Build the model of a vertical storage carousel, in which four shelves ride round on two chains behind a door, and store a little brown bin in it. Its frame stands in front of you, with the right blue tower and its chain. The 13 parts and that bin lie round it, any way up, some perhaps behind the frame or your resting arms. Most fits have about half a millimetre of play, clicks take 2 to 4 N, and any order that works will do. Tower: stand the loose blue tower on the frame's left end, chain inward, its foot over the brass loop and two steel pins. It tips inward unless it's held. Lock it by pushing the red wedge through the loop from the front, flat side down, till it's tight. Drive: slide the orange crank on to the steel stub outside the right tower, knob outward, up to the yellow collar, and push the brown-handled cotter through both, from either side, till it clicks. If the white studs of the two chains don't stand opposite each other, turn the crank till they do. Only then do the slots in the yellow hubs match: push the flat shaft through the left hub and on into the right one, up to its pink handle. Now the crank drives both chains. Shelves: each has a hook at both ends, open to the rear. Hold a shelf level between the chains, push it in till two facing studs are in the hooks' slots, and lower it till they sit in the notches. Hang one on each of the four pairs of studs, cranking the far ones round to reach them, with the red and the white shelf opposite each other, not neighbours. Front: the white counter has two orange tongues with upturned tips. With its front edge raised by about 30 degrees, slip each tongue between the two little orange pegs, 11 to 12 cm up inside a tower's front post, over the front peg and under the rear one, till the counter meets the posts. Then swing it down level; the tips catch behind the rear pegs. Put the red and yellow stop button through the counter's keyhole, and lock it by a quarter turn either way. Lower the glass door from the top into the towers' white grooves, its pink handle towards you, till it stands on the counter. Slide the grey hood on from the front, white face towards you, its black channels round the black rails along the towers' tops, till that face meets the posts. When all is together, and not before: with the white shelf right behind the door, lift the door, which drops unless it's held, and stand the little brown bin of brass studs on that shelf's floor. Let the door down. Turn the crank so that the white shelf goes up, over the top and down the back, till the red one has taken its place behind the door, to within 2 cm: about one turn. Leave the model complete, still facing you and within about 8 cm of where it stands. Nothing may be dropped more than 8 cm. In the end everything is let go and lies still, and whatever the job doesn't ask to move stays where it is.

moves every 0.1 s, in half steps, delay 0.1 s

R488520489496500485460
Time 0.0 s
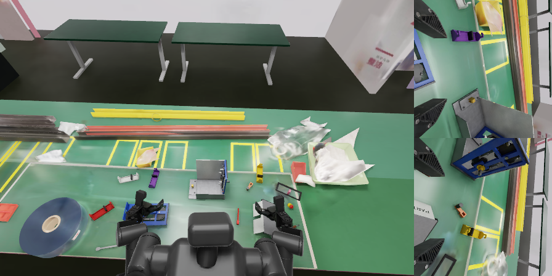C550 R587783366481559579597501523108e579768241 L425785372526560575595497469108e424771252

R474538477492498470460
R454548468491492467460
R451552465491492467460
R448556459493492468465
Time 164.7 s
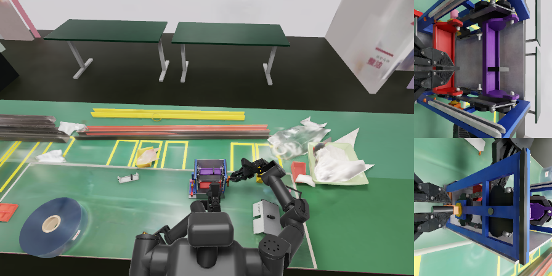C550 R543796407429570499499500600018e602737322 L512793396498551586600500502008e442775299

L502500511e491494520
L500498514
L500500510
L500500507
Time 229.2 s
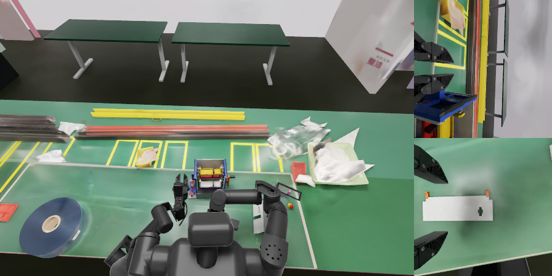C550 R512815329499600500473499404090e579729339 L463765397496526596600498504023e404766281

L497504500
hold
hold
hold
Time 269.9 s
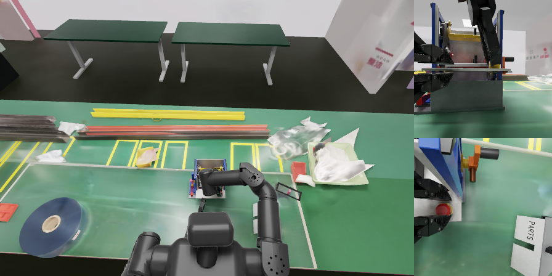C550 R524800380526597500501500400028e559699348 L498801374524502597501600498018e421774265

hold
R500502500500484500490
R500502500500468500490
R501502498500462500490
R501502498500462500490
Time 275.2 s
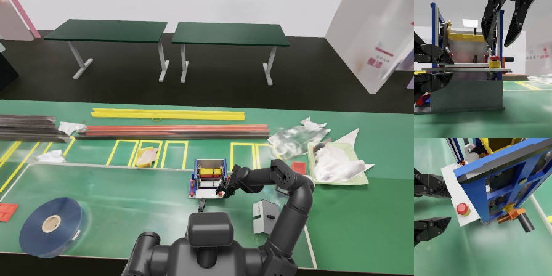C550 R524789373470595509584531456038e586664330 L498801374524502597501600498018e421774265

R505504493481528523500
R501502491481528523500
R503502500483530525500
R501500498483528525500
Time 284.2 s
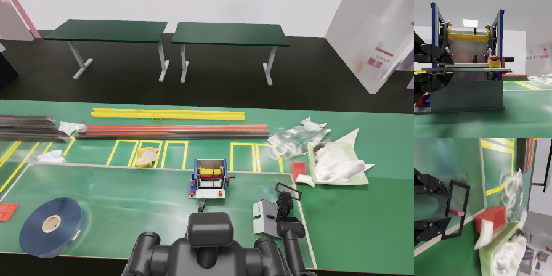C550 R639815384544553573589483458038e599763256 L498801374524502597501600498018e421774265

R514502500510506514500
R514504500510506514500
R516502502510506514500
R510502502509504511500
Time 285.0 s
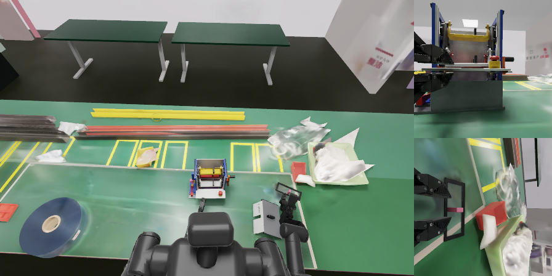C550 R642816384541552575588499453038e597764256 L498801374524502597501600498018e421774265

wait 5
R511514520
R521528537
R516522529500500503500
R513516526
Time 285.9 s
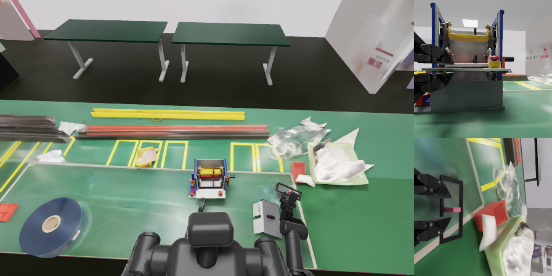C550 R645819389540552575588500453038e597765261 L498801374524502597501600498018e421774265

R515518528
R513518526
R509514521
R509512519
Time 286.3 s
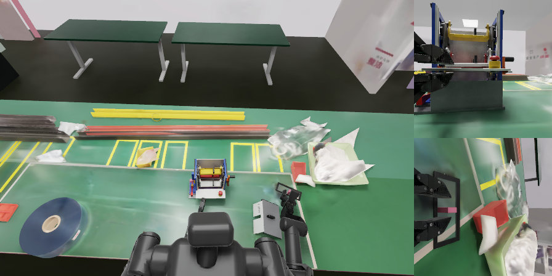C550 R648823394540552575588501453038e597766266 L498801374524502597501600498018e421774265

R507510515
R506508512
R505508511
R504506508
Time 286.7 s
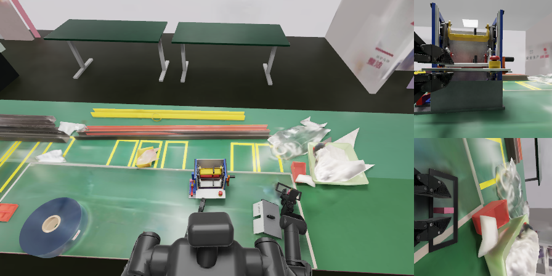C550 R649824396540552575588501453038e597766270 L498801374524502597501600498018e421774265

R504506508
R506508509
R503506507
hold
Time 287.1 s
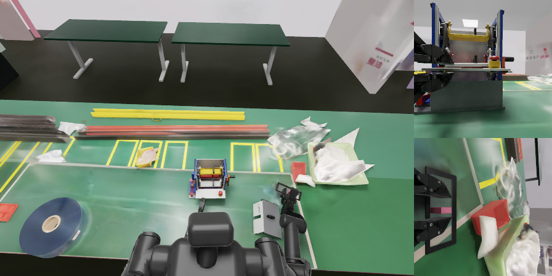C550 R650825398540552575588501453038e597766272 L498801374524502597501600498018e421774265

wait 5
R500502497
R498504496
R498504496
R500504497
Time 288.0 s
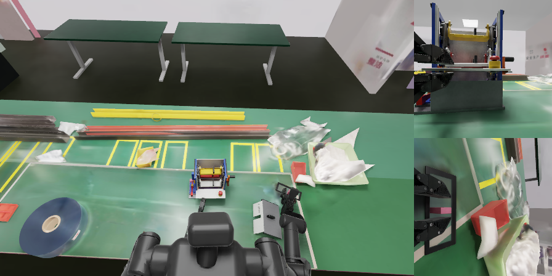C550 R650825398540552576588501453038e597766272 L498801374524502597501600498018e421774265

R498504499500500500462
R498504499500500500462
R498504499500500500471
R498502499500500500490
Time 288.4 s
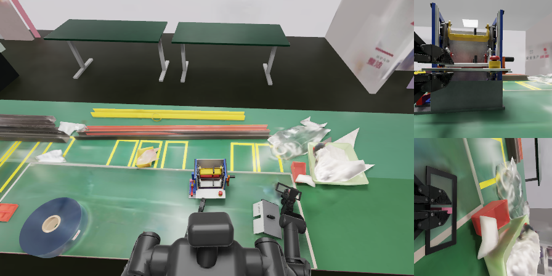C550 R650825398540552576588500453012e597766271 L498801374524502597501600498018e421774265

R498502499500500500490
R498502499500500500489
R498466499
R500432500
R478402514503484495490
R453392525504468491490
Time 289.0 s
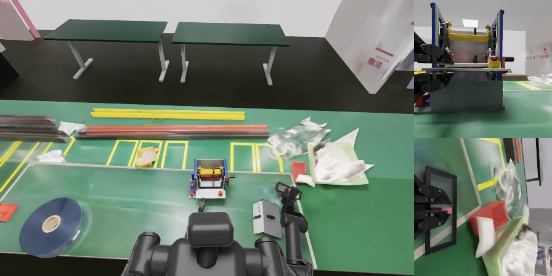C550 R647816398537552577590500457012e600764269 L498801374524502597501600498018e421774265

R427406527503460492490
R420416527505460496490
R413424527503460500490e527476492
R414426525503460500490e527476504
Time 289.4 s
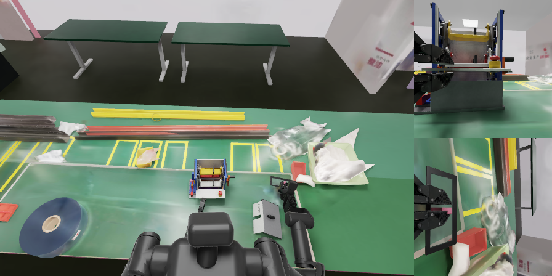C550 R632802403517550585598499481012e607758265 L498801374524502597501600498018e421774265

R412420528504462501490
R411422526503462500490
R405422524503460500490
R405422524503460500490
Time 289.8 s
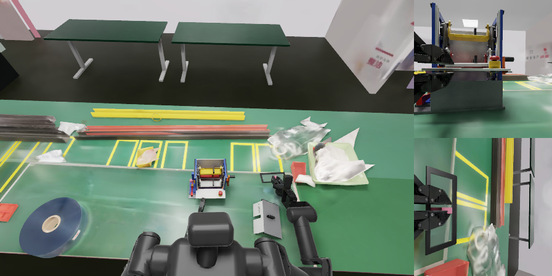C550 R611787407489550586599501513012e614752268 L498801374524502597501600498018e421774265

R404424518502460501490
R404422515502460501490
R406422512502460501490
R407422508503460502490e517472546
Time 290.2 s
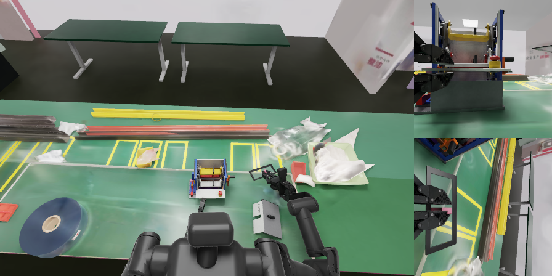C550 R593775409466550580593503537012e619745274 L498801374524502597501600498018e421774265

R407422503504460501490e513474548
R407420500503460500490
R407420496504460498490
R407420496505462496490
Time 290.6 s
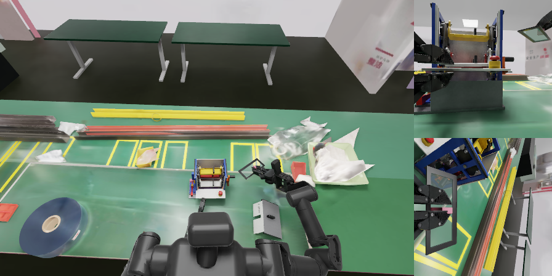C550 R571760408441549564575504566012e622738284 L498801374524502597501600498018e421774265

R420436492506466495490
R433444492507470493490
R444456493506476492490
R448464490506476487490
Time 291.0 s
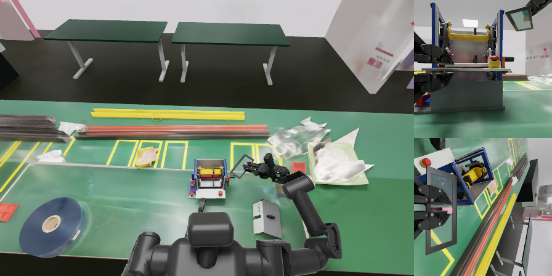C550 R556750406430550551559500580012e623733293 L498801374524502597501600498018e421774265

R453468491508478486490
R460474491508482489490
R470478494506486492490
R475484494505488493490
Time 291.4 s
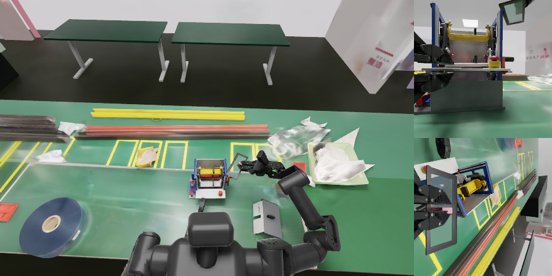C550 R549747404428554544549494587012e622731298 L498801374524502597501600498018e421774265

R478486497506490492490
R479488495506490492490
R483488496505492493490
R485488497503494495490
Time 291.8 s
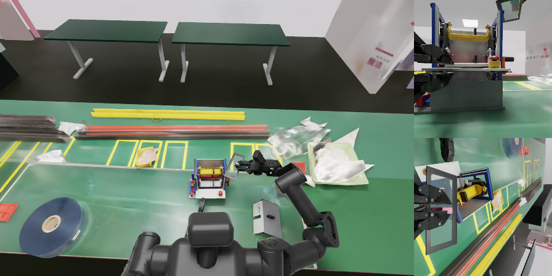C550 R544745403428557540542489590012e621729301 L498801374524502597501600498018e421774265

R488490496503494495490
R488490496505494493490
R487490498505494493490
R490490498502496497490
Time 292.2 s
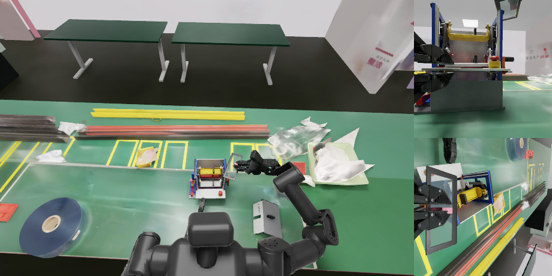C550 R542745402429559538538486592012e621728302 L498801374524502597501600498018e421774265

R496492499
R499494502
R499494502
R500494500
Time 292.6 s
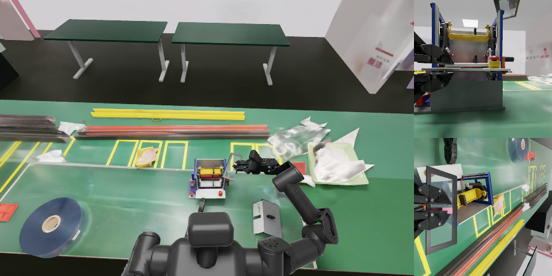C550 R541744402429559538537486592012e621728303 L498801374524502597501600498018e421774265

hold
hold
R482498495506488487490
R463498486512478476490
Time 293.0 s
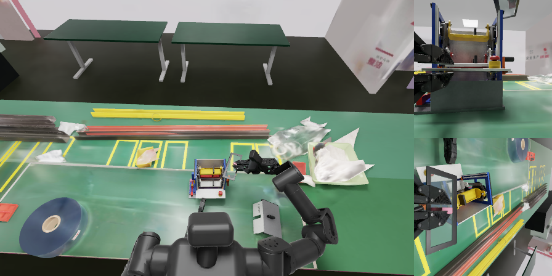C550 R541744401430561537534483592012e620727305 L498801374524502597501600498018e421774265

R452494481514474473490
R455494481514474473490
R458494483515474472490
R460496484515474472490
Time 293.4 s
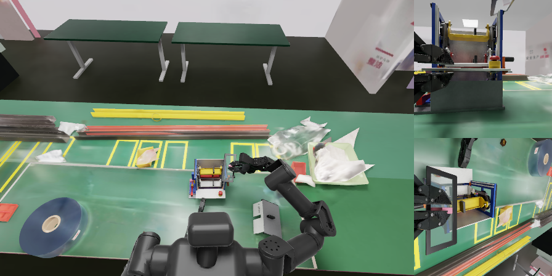C550 R534744398436570532515471594012e619724310 L498801374524502597501600498018e421774265

R461498482514474473490
R464500482514474473490
R465500483514474473490
R467502484514472473490
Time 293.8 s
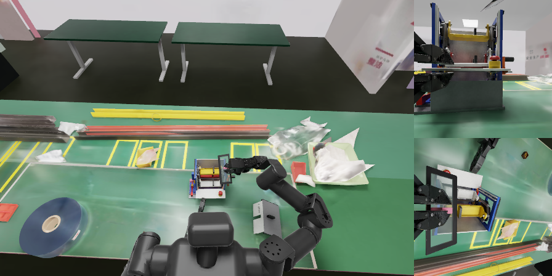C550 R527744395446579529491461591012e616720316 L498801374524502597501600498018e421774265

R468500483514472473490
R470502484514474473490
R470500484514472473490
R473502483514472473490
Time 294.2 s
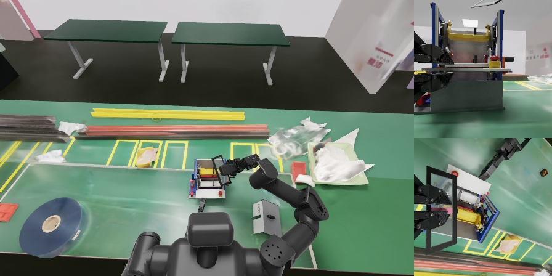C550 R520745391458587527462456582012e612715322 L498801374524502597501600498018e421774265

R476500486514472473490
R477502484513472475490
R476502486513472475490
R479502488513472475490
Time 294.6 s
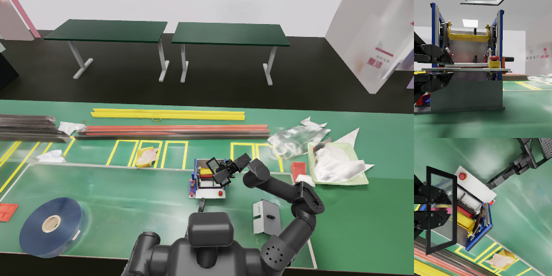C550 R516745388468591528441458569012e608712326 L498801374524502597501600498018e421774265

R480500491513472475490
R484500491513472475490
R481500492514472476490
R483502493513472478490
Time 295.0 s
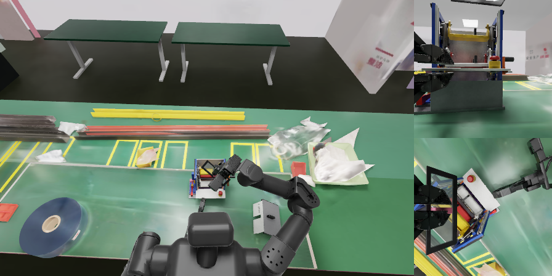C550 R512745385479593531422465551012e604708331 L498801374524502597501600498018e421774265

R485502494513472475490e481462516
R490500498513472475490e481456516
R490498500514472476490
R489498502516474477490
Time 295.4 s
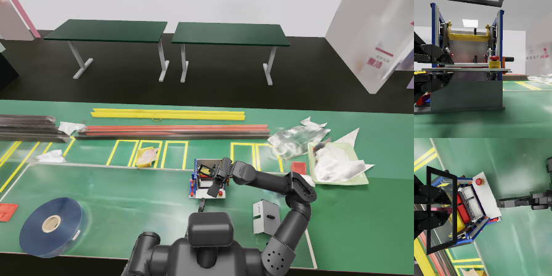C550 R509746384489592537407477528012e600702334 L498801374524502597501600498018e421774265

R493500500510484485490
R493500503509482484490e488466506
R495502504512476479490e483456507
R494498505516474474490
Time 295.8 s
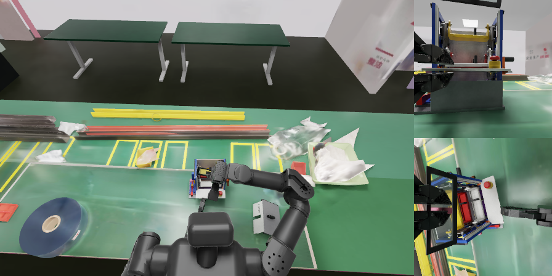C550 R508746384495590544401489511012e597697336 L498801374524502597501600498018e421774265

R495498507516474474490
R497498505509484484490
R500498503503496495490e496486499
hold
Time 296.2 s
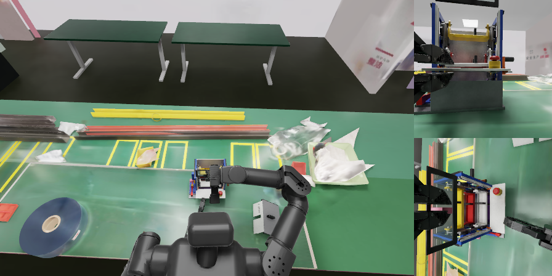C550 R507746385499587549400500499012e594692337 L498801374524502597501600498018e421774265

hold
hold
hold
R502506501
R504512501
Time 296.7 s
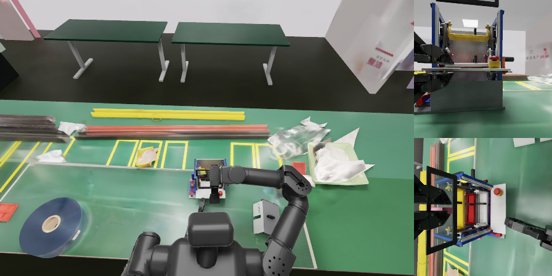C550 R507746385499587550400500499012e594692337 L498801374524502597501600498018e421774265

R504514501
R503516500
R500516500e503486495
R500516500e503484495
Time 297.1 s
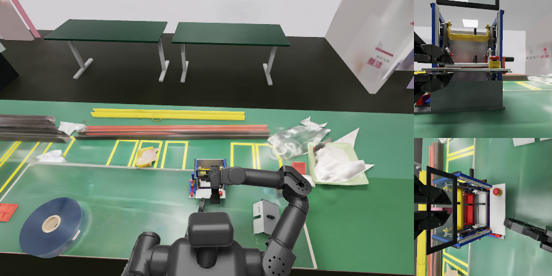C550 R507749385499587549400499499012e594692337 L498801374524502597501600498018e421774265

R504510501
R503512500
R500514500
R500516500
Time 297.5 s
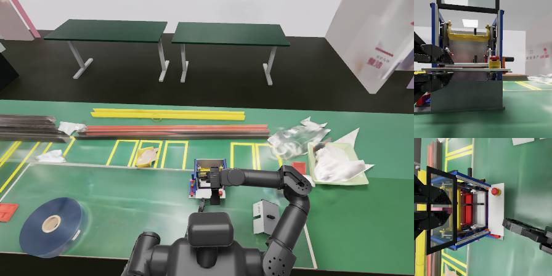C550 R508751385499587550400500499012e594691337 L498801374524502597501600498018e421774265

R500516500
R500514500e501494498
R500510500e501492498
hold
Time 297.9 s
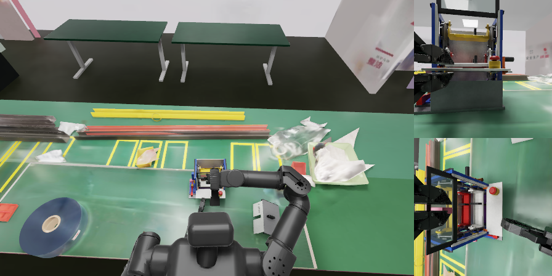C550 R508754385499587549400500499012e594691337 L498801374524502597501600498018e421774265

hold
hold
R499524502
R499550502
R500566500502500501490
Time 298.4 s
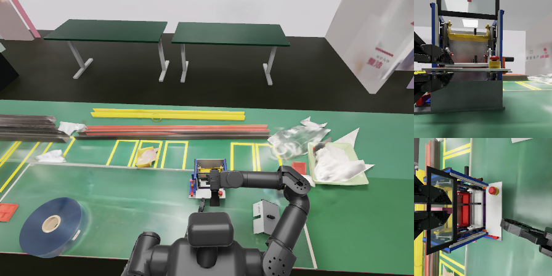C550 R507756385499587550400500499012e594692337 L498801374524502597501600498018e421774265

R502566501
R503568500
R503568500
R500568500
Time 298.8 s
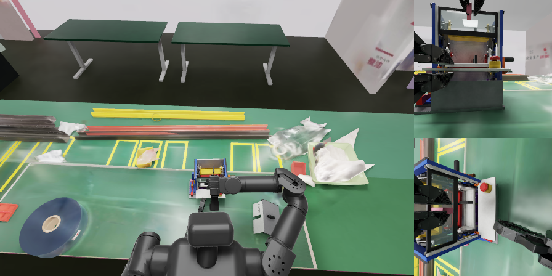C550 R507771385499586551400499499012e594699338 L498801374524502597501600498018e421774265

R500568500
R502566501e497546500
R502566501e497548500
R500554500
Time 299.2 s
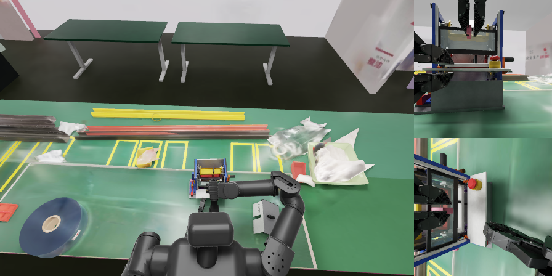C550 R507784385499586551400499498012e593706338 L498801374524502597501600498018e421774265

R503542500
R502528501
R502520501
R500510500
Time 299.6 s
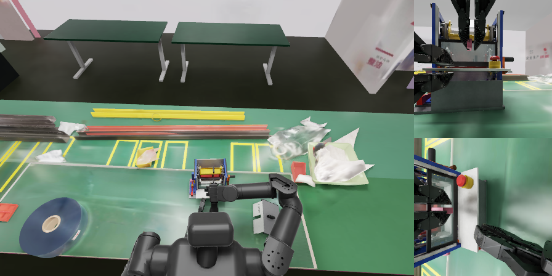C550 R507789385499586550400499499012e592710338 L498801374524502597501600498018e421774265

R500506500
R499504502500500500516
R499504502500500500516
R500502500500500500513
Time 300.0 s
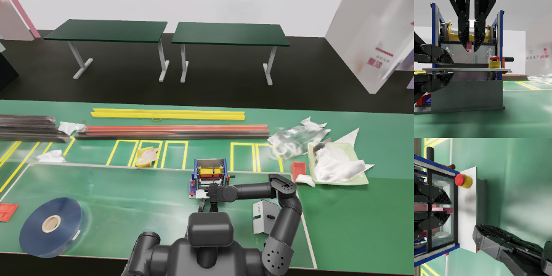C550 R508790385499586550400499499021e592710338 L498801374524502597501600498018e421774265

R500502500499500502506
hold
hold
hold
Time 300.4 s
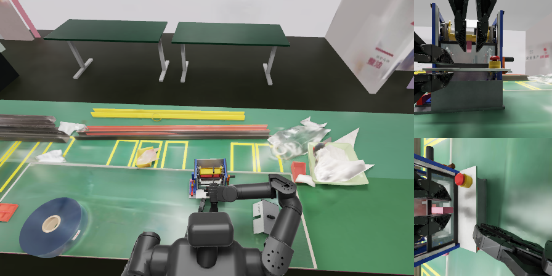C550 R507790385498586550400499499026e593710338 L498801374524502597501600498018e421774265

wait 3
R499478487
R501456474
R499442470
R498442472
R497466480496510512510
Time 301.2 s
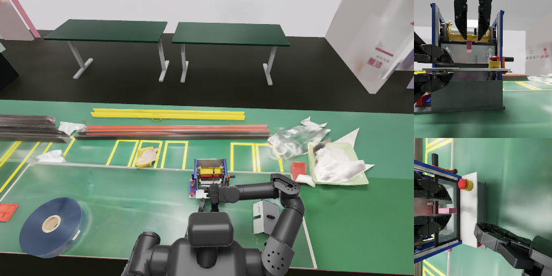C550 R508781379499587549400499499026e595709337 L498801374524502597501600498018e421774265

R496492488488520524510
R502506490485524528508
R506506492486524527500
R509504494486526527500
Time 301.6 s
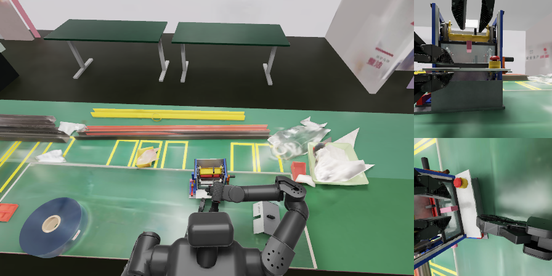C550 R508780378490590543403482516036e601711333 L498801374524502597501600498018e421774265

R511504498488526528500e532534469
R508504496489526526500e530534467
R504506491486526527500
R502504490486524527500
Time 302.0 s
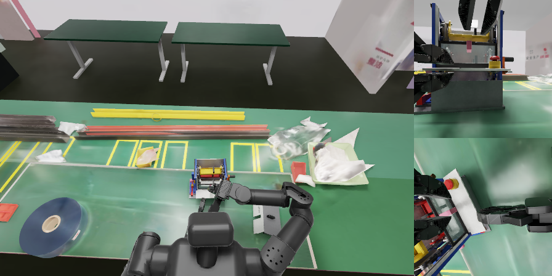C550 R509781377479590537413465536036e607716327 L498801374524502597501600498018e421774265

R506502495486526527500
R511504495487528525500
R516504499486528524500
R511504495486528524500
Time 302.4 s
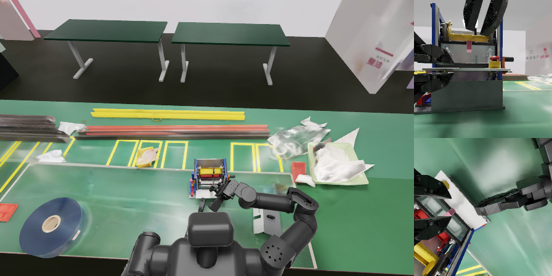C550 R511782376469589533430455555036e611720321 L498801374524502597501600498018e421774265

R507502497487528525500
R509506491487528525500
R517506497488528524500
R517506497488528524500
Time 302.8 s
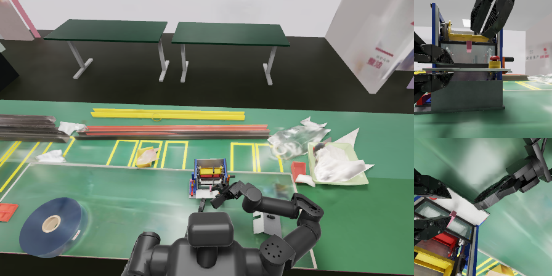C550 R513782376460586533452450572036e615723315 L498801374524502597501600498018e421774265

R516506499488530524500
R518508495487530522500
R519510494487530522500
R521510498488530521500e512526462
